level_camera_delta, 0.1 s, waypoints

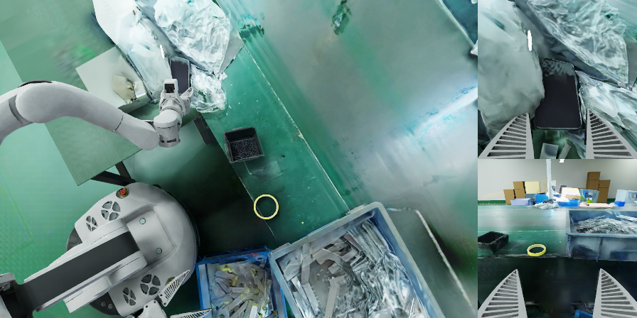R -121 1077 -248, 80 38 47, 51 1 -86, 119. L -220 1205 445, -5 77 64, 100 2 4, 83. Camera 1247, 1 99 15, 100 -1 0

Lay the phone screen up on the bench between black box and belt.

L500503503501500499460
